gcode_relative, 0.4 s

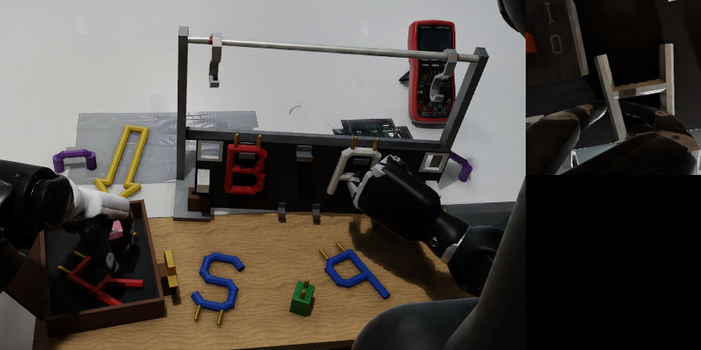R 496 -106 107, 97 -5 -24, 10 98 18, 12, tips -6 93 167, -6 132 175, -16 96 119, -34 97 119, -51 98 109. L 401 241 47, -26 -21 -94, 93 -32 -19, 23, tips -14 95 169, -15 144 176, 1 103 122, 22 107 121, 38 110 118. Camera -115 202 719, 70 -17 -70, -14 -98 10

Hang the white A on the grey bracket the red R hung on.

T1 G91 G1 X0.2 Y0.5 Z0.5 A0.0 B0.0 C0.0 S0.0
T2 G91 G1 X0.0 Y0.0 Z0.0 A0.0 B0.0 C0.0 S28.6
